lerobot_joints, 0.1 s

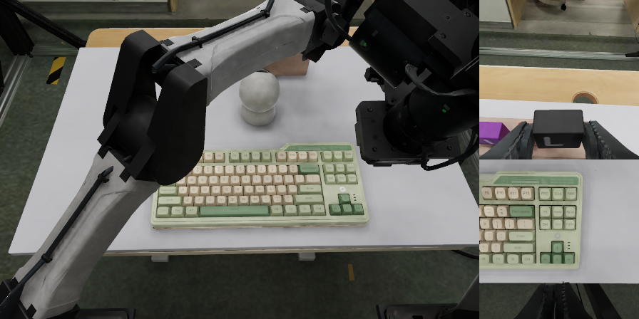R joints 42 72 69 -73 12 40, 202 -154 181, 31 0 -95, 1 -100 0, 0. L joints -45 146 138 -32 -41 -29, 530 -95 157, 87 4 -49, 5 -100 1, 29. Camera -47 36 550, 54 -2 -84, -2 -100 1
{"right_j1.pos": 41.9, "right_j2.pos": 71.6, "right_j3.pos": 68.6, "right_j4.pos": -73.2, "right_j5.pos": 12.1, "right_j6.pos": 39.8, "right_grip.pos": 0, "left_j1.pos": -45.4, "left_j2.pos": 146.4, "left_j3.pos": 138.3, "left_j4.pos": -31.6, "left_j5.pos": -40.7, "left_j6.pos": -29.0, "left_grip.pos": 36}

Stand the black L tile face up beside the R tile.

{"right_j1.pos": 41.9, "right_j2.pos": 71.6, "right_j3.pos": 68.6, "right_j4.pos": -73.2, "right_j5.pos": 12.1, "right_j6.pos": 39.8, "right_grip.pos": 0, "left_j1.pos": -46.2, "left_j2.pos": 147.8, "left_j3.pos": 137.8, "left_j4.pos": -20.1, "left_j5.pos": -42.7, "left_j6.pos": -24.5, "left_grip.pos": 24}
